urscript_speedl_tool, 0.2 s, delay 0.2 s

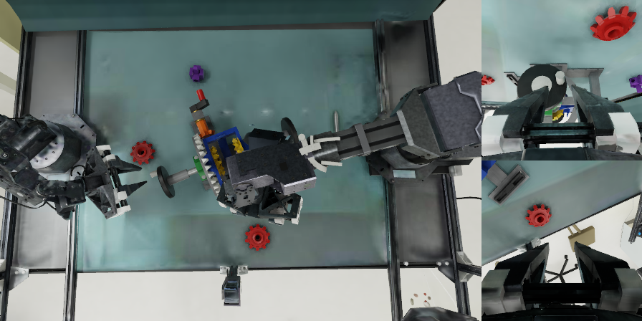R 65 600 -12, 28 91 -29, 91 -35 -21, 35. L -230 679 73, 56 80 22, -37 1 93, 30. Camera 797, 2 99 16, 100 -2 0

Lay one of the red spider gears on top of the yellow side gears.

speedl(in_tool([-0.066, -0.013, 0.123, 0.39, 0.35, -0.28]), a=5) # right
rq_move(110) # right
speedl(in_tool([0.000, 0.000, 0.000, 0.00, 0.00, 0.00]), a=5) # left
rq_move(131) # left
